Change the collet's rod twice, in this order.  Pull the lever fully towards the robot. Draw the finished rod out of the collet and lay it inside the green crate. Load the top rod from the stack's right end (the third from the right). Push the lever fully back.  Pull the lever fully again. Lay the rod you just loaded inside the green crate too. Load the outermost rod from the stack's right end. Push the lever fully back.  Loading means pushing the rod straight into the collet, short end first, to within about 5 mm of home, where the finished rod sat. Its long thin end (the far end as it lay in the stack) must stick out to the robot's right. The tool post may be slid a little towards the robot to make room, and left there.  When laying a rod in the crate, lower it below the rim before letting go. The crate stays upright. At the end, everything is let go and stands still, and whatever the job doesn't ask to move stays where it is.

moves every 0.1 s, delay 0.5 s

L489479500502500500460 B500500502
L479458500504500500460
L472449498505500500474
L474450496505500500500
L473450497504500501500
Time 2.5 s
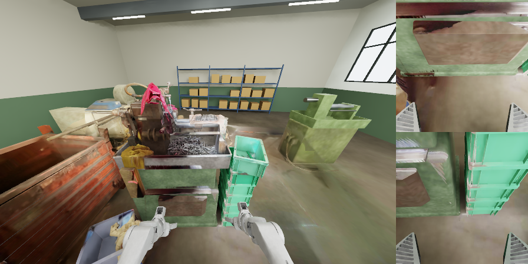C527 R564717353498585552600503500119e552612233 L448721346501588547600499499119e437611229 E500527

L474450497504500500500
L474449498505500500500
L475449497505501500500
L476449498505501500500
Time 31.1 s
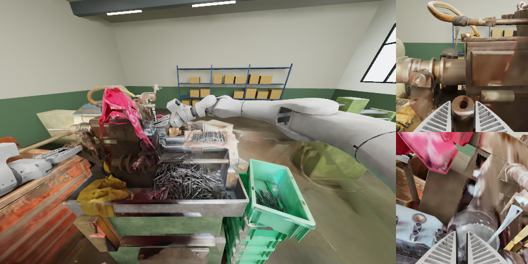C527 R439564402409538516499459591012e575537323 L364571358502515599600502498029e398564194 E500527

R500502500
R500502500
R501502500
R501502500
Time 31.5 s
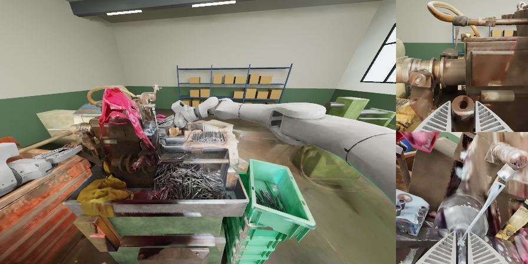C527 R442566408409538517499459591012e572540323 L364571358502515599600502498029e398564194 E500527

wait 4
R499503502
R498506502
R497507502
R496506502
R497505501
R497505501
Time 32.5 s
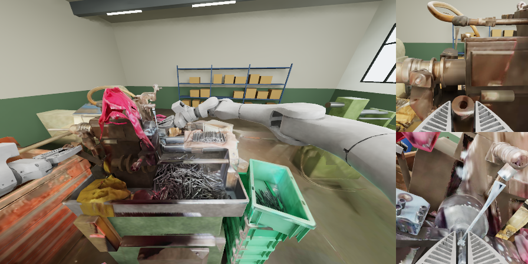C527 R442567408409538517499458591012e571540323 L364571358502515599600502498029e398564194 E500527

R498504501
R498504501
R498503500
R498503500
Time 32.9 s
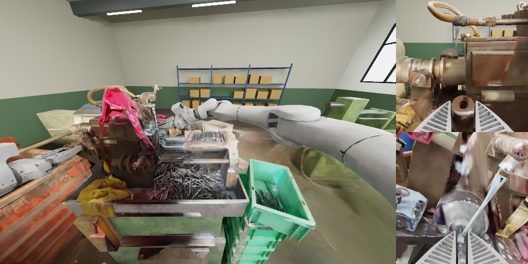C527 R441569409409538517499459591012e569542323 L364571358502515599600502498029e398564194 E500527

R498503501
R498504501
R498503500
R498503500
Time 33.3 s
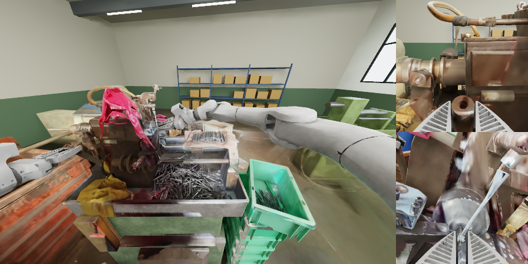C527 R441571410409538517499459591012e568543323 L364571358502515599600502498029e398564194 E500527

R499503501
R499503501
R498503500
R498503500
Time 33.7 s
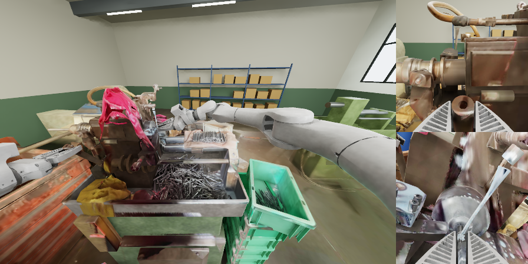C527 R440572410409538517499459591012e566543323 L364571359502515599600502498029e398564194 E500527

R498503501
R498503501
R498502500
hold
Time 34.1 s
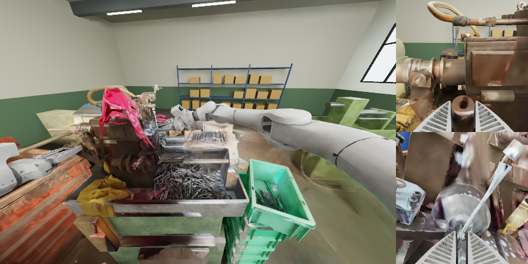C527 R440573411409538517499459591012e565544323 L364571359502515599600502498029e398564194 E500527

hold
hold
hold
R500500500500500500488
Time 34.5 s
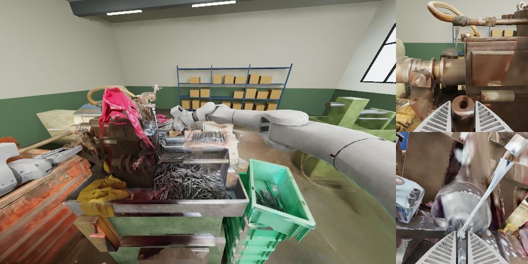C527 R439574411409538517499459591012e564545323 L364571359502515599600502498029e398564194 E500527

R500499500500500500488
hold
hold
hold
hold
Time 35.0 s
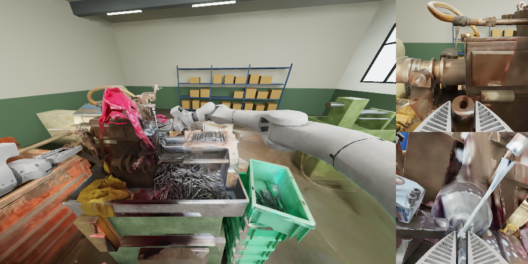C527 R439574411409538517499459591004e564545323 L364571359502515599600502498029e398564194 E500527

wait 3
R506500500
R512500500
R516500501
R517500502
R517500502
R516499501
R516499501
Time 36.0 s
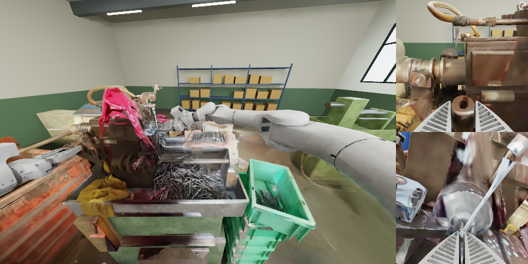C527 R441574411409538516499459591004e566545323 L364571359502515599600502498029e398564194 E500527

R511499501
R511499501
R513499500
R515499500
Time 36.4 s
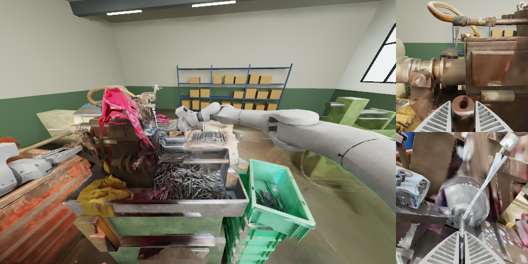C527 R447574411409538517499459591004e571544322 L364571359502515599600502498029e398564194 E500527

R515499501
R516498501
R516499500
R516499500
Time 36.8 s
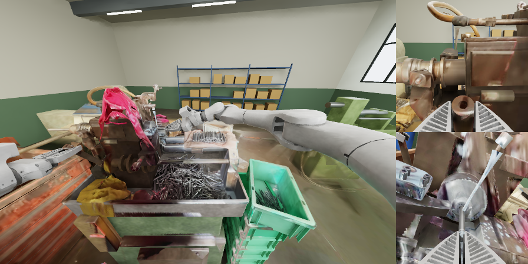C527 R452574411409538517499459591004e576544322 L364571359502515599600502498029e398564194 E500527

R511499501
R516489492497506497497
R524480482493511494497
R532472478491514494497
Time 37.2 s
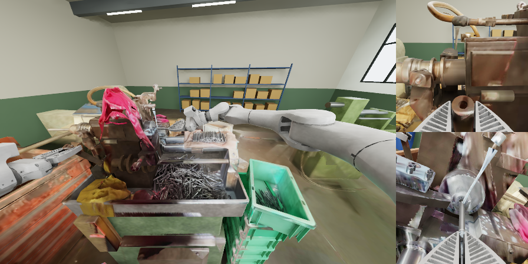C527 R458574411409538517499459591004e581543321 L364571359502515599600502498029e398564194 E500527

R533472480492515493497
R533474480492515493497
R532473479492514493497
R531471479492514493497
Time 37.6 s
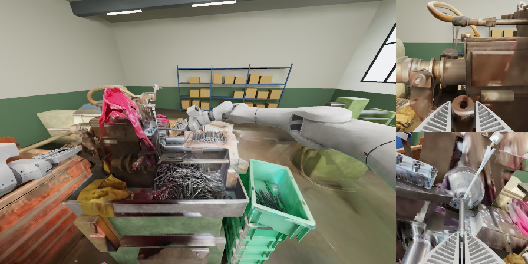C527 R464571407412543521504464593004e590538318 L364571358502515599600502498029e398564194 E500527

R530470479492514493497
R530471478492514493497
R530471478492514493497
R530472478492514493497
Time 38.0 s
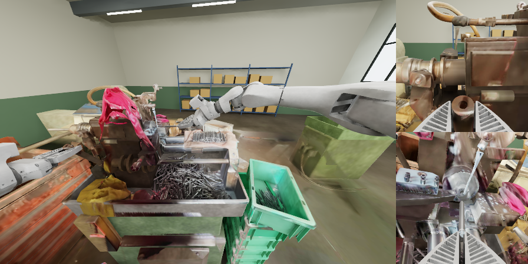C527 R477563398422554531521475595004e603523312 L364571358502515599600502498029e398564194 E500527

R529472478493514493497
R529471478493514493497
R528470478492514493497
R517480488496508496497
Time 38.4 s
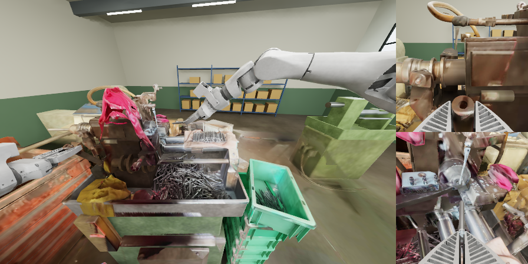C527 R489553389435565538538485591004e606510307 L364571358502515599600502498029e398564194 E500527

R506491498e498486493
Re500494496
R498496500
R498497500
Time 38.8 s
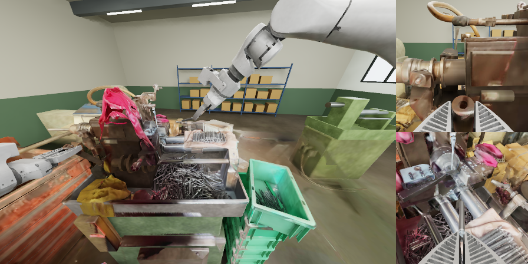C527 R500543379449576541555492583004e605499304 L364571358502515599600502498029e398564194 E500527

R498498500
R498498500
R498498500
hold
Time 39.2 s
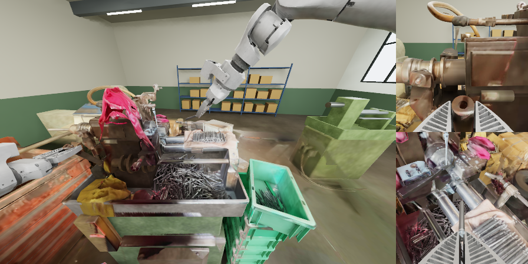C527 R502542379451577541556491582004e603494302 L364571358502515599600502498029e398564194 E500527

hold
hold
hold
R505503502500501499497e501500499
R519510510499504498497e505501497
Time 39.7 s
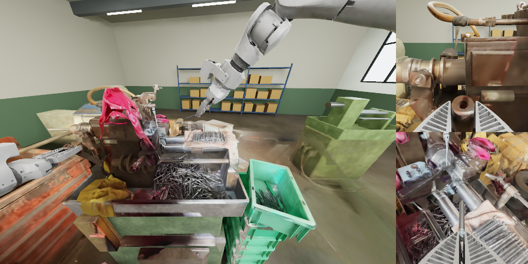C527 R502541379451577542556491582004e604494301 L364571358502515599600502498029e398564194 E500527

R540522520498507496497e511502493
R562530528497510495497e516504489
R579536531496513494497e521506485
R593541528495515494497e523507482
R604546521495516493497e526509479
R611549511494516493497e526510476
R613552499492516494497e525511475
R609552487491515495497e524513474
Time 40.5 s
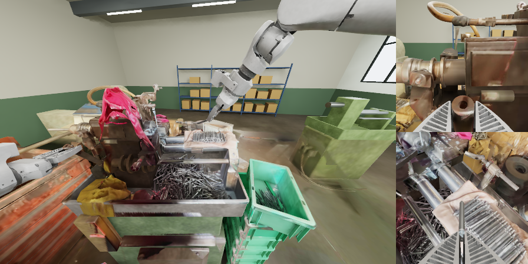C527 R525554388463582543566491575004e609495298 L364571358502515599600502498029e398564194 E500527

R604552477491514495497e522514475
R591550469491513496497e519514476
R574544466491511497497e515512479
R559537467492508498497e512511482
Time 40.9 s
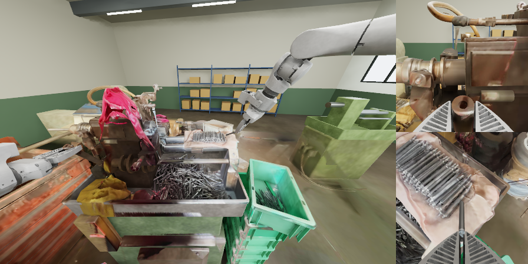C527 R568576391480589540580491559005e618499289 L364571358502515599600502498029e398564194 E500527

R543528473494506499497e509509486
R525516483497503499497e506506491
R511506494e502502496
R503502498
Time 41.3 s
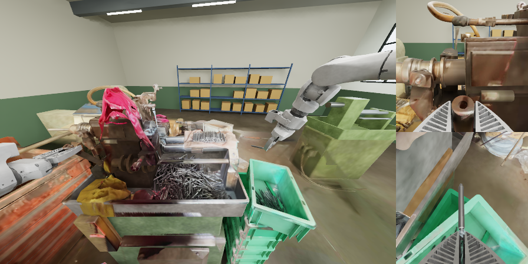C527 R606598379492595529589493545004e626504280 L364571358502515599600502498029e398564194 E500527

R502501499
R502501499
R502502498
R502502498
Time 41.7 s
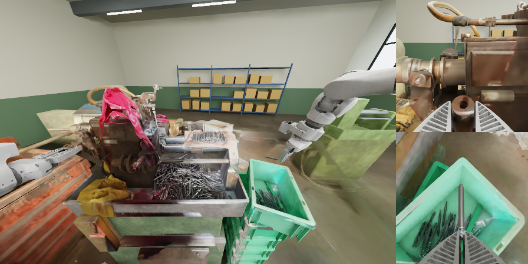C527 R617605371495597524591495541004e629507276 L364571358502515599600502498029e398564194 E500527

R502501499
hold
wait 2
R500508502e500503502
R498527508501499500497e500511506
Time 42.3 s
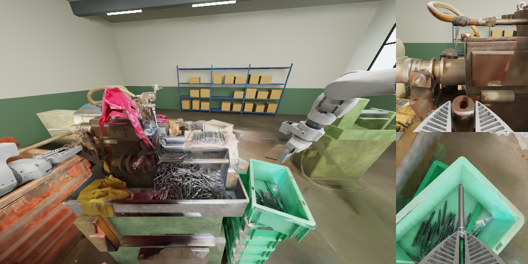C527 R617605371495597524591494541004e629507276 L364571358502515599600502498029e398564194 E500527

R495554513502498500497e501521511
R490577514503497500497e501531513
R486593508503498501497e501538513
R484600498502499502497e501542510
R486597488502501502497e501542506
R490586482502503502497e501538501
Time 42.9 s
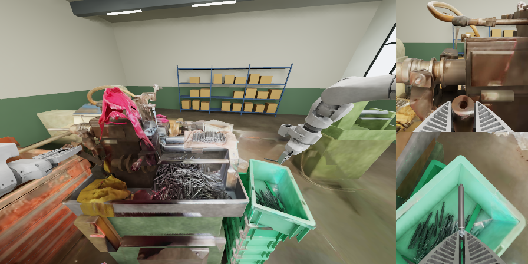C527 R618615375496596527590492542004e629511278 L364571358502515599600502498029e398564194 E500527

R491567480502504502497e501530498
R494542484501503501497e501519498
R495519491e500509499
R497506497
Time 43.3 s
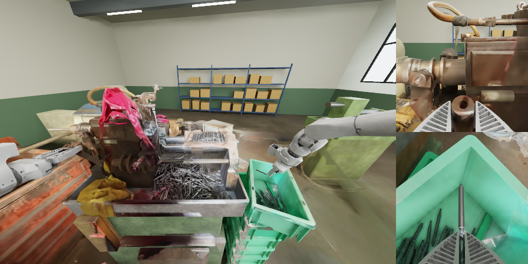C527 R614650378496595532590489543004e629524281 L364571358502515599600502498029e398564194 E500527

R497501501
R498500501
R498499501
R498499501
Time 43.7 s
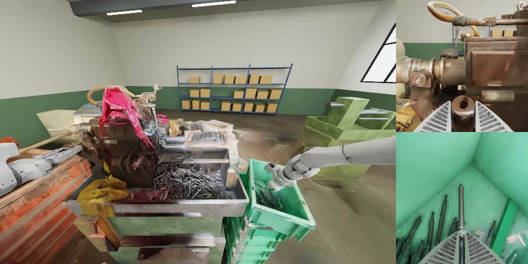C527 R613668372496594534591489540004e630533281 L364571358502515599600502498029e398564194 E500527

hold
hold
R499500500500500501514
R499500500500500500512
R500500500500500500510
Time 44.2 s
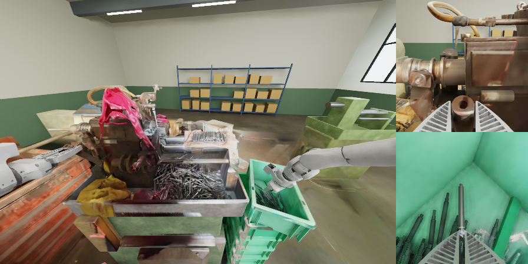C527 R612669372496594534591489540004e630534281 L364571358502515599600502498029e398564194 E500527

hold
hold
hold
hold
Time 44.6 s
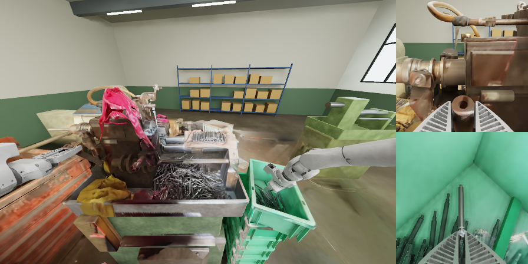C527 R612668372495594535591490540013e630534281 L364571358502515599600502498029e398564194 E500527

hold
hold
hold
R500477500498500500500
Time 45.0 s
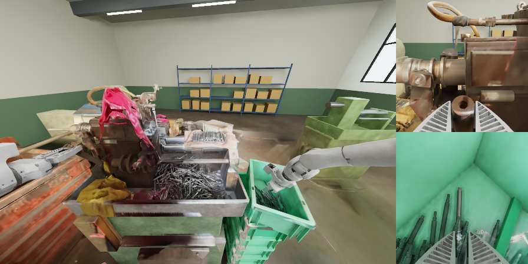C527 R612668372495594534591490540014e630532281 L364571358502515599600502498029e398564194 E500527

R500453500496500500500
R501438502496500500500
R501436503497500500500
R500436503497500500500
R500436502497499499500
R495442506499492496500
R490448511501485494500
R487459513502481493500
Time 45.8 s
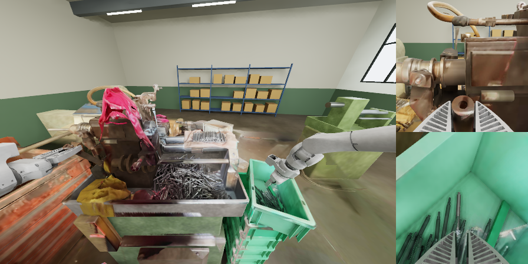C527 R612649372495596529591493541014e630525280 L364571358502515599600502498029e398564194 E500527

R487467512503481492500
R487473510503482492500
R486473511504481493500
R486473511504481493500e497487498
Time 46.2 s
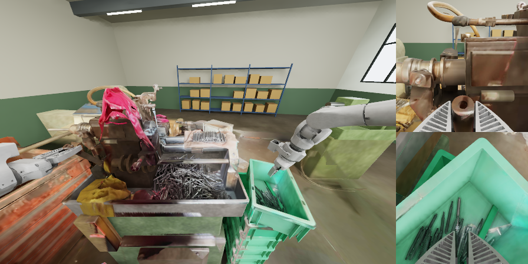C527 R609627373495597525586491550014e629515280 L364571359502515599600502498029e398564194 E500527

R485473511504481493500
R484473512504481493500
R485473512503481493500
R486474511503481493500
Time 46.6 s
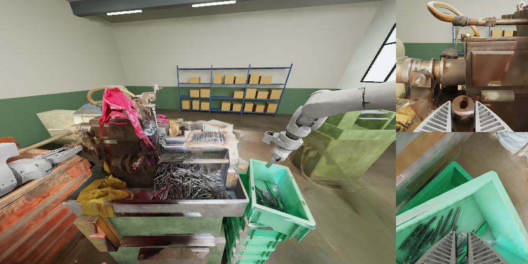C527 R604616377498596528569481570014e627507281 L364571359502515599600502498029e398564194 E500527

R486474511504481493500e497489497
R484475511503481493500e498492498
R482476511503481493500
R482477511503481493500
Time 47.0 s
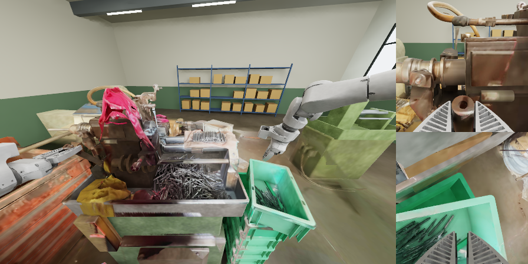C527 R598606381499595532546472584014e625502280 L364571358502515599600502498029e398564194 E500527

R482478510502481493500
R482480510502481492500
R482480511502481491500
R481481511501481492500
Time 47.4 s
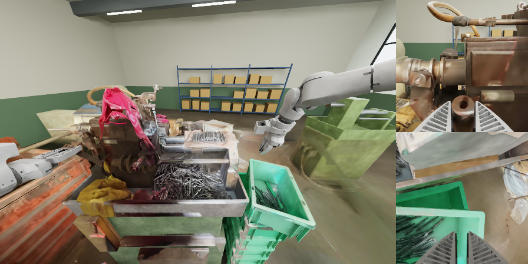C527 R592597386500594535519466592014e623497280 L364571358502515599600502498029e398564194 E500527

R480480512501481492500e492494508
R480482511502481492500e491495508
R479486510501481492500
R479486510501481491500
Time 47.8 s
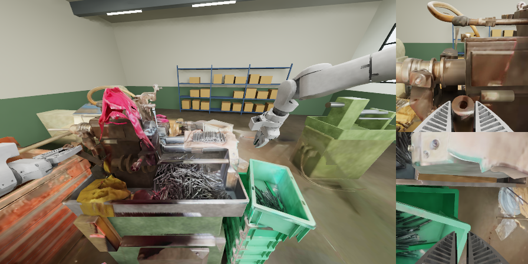C527 R585589389500593537491464593014e620493282 L364571358502515599600502498029e398564194 E500527

R479485510501481491500
R479486509500481491500
R478486510500481491500
R479487510500481491500
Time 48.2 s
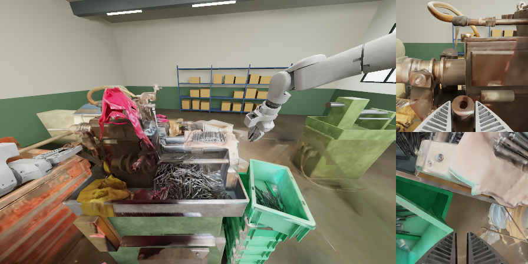C527 R576582394501592538463464586014e616489285 L364571358502515599600502498029e398564194 E500527

R479487510500481491500
R479486510501481491500
R479487509501481491500
R479487509500482491500
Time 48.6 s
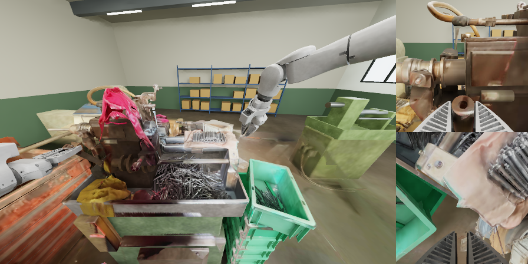C527 R568576398502592539438470573014e611486289 L364571358502515599600502498029e398564194 E500527

R479487509500482491500
R479487510500481491500
R479488509500481491500
R479488509500481491500
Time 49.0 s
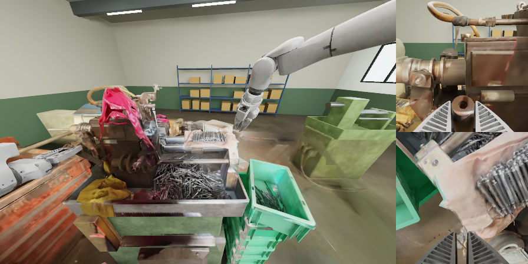C527 R559570402502591541418478553014e604485294 L364571358502515599600502498029e398564194 E500527

R478488509500481491500
R479488509500481492500
R479489509500481492500
R487495505500489495500
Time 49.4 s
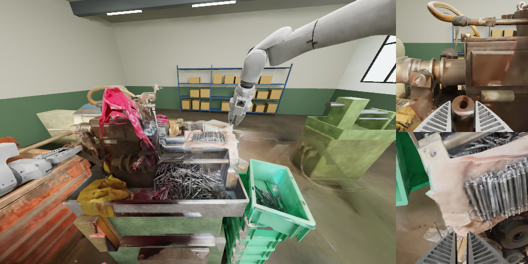C527 R551564406503591542406488531014e597485300 L364571358502515599600502498029e398564194 E500527

R495501501500497498500
hold
hold
hold
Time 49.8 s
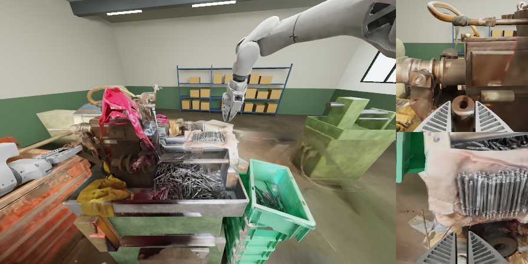C527 R543557410502590543400499505014e588486306 L364571358502515599600502498029e398564194 E500527

hold
hold
hold
R498524516501502500500e493513510
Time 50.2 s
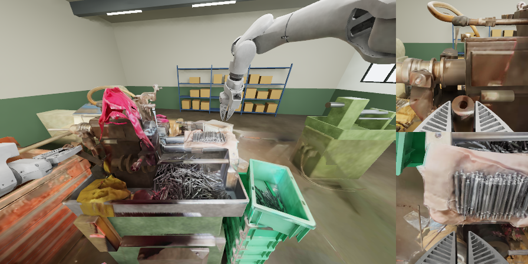C527 R541558410502590543400501502014e585488308 L364571358502515599600502498029e398564194 E500527

R493570543502505500500e483538526
R491588547502504499500e479548530
R494558522e488531517
R497521503
R500504500
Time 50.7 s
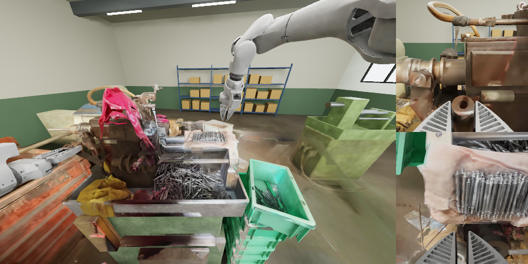C527 R541559412502590544400501503014e584491310 L364571358502515599600502498029e398564194 E500527

R499502500
hold
hold
hold
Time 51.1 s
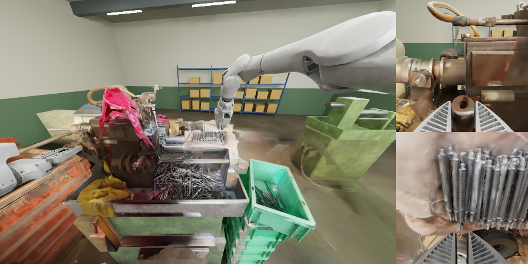C527 R539581424505589546400502507014e580500316 L364571358502515599600502498029e398564194 E500527

hold
R500502499
R500503499500501500500
R501503500
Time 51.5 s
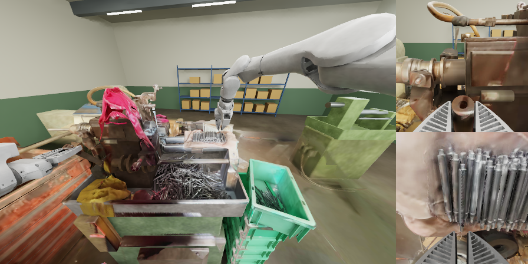C527 R539581424505589546400502507014e580501316 L364571358502515599600502498029e398564194 E500527

R501502500
R501503500
R501503500
R501504500
R501504500
R501504500
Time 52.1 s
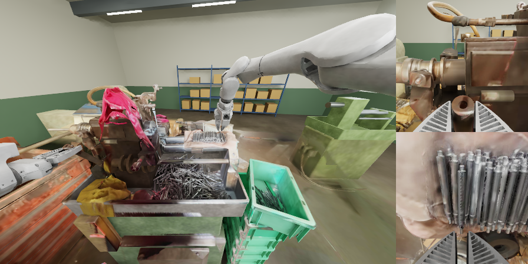C527 R539582424505589546400502507014e580501316 L364571358502515599600502498029e398564194 E500527

R502504500
R502505500
R503505501
R503505501
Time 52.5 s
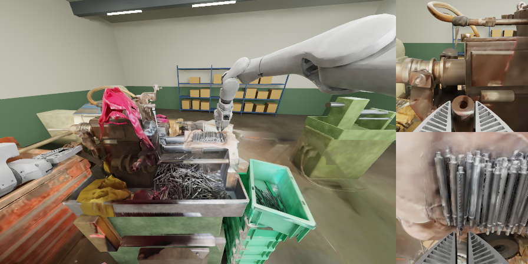C527 R539583424505589546400502507014e580501317 L364571358502515599600502498029e398564194 E500527

R504504500
R503503500
R503502501
R503501501
